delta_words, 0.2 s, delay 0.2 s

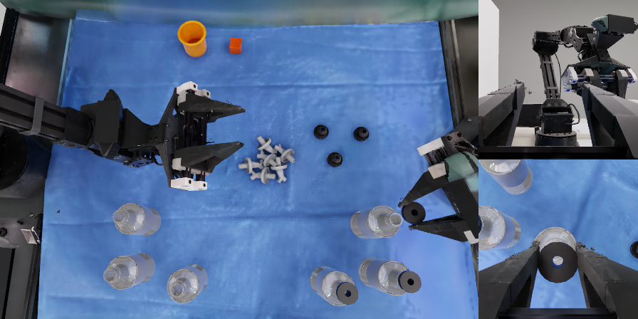R 221 475 38, -51 83 -21, -37 0 93, 26. L -22 426 148, 85 -53 -1, -1 0 -100, 42. Camera 680, -3 97 24, 100 4 0

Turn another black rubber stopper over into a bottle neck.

R right 1 down 5 near 2 tipright 1 close 26 L right 0 open 1
